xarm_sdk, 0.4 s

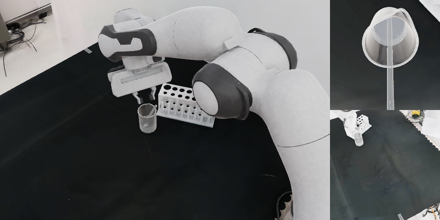R 625 -92 184, -48 20 -86, -39 -92 0, 28. Camera 97 376 907, 46 -49 -74, -73 -69 0
arm.set_servo_cartesian([624.6, -92.2, 183.7, 179.8, 31.2, -22.9])
arm.set_gripper_position(302)

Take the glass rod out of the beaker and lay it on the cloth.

arm.set_servo_cartesian([609.2, -89.5, 161.6, 179.8, 30.3, -23.2])
arm.set_gripper_position(298)
